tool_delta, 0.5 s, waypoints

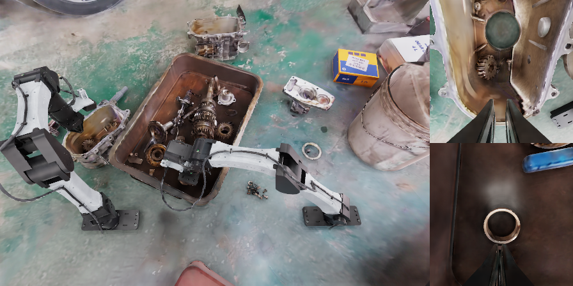R -105 860 316, -27 96 7, 27 0 96, 5. L -494 749 454, 1 100 -1, 82 -1 -57, 14. Camera 928, 0 88 47, 100 0 0

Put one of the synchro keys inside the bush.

R506505500500503500495 L500500500500500500499
